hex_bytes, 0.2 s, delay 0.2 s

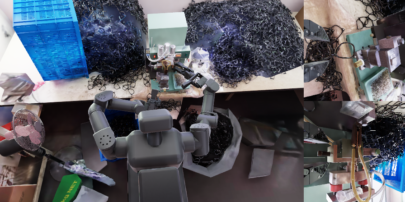R 182 1037 880, -68 9 73, -6 -100 7, 45. L 16 1223 661, 17 73 66, 97 0 -26, 47. Camera 1348, -1 88 47, 100 1 0

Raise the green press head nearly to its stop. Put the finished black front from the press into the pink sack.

80080080080080080093C7967AB82D7C07F584DF47
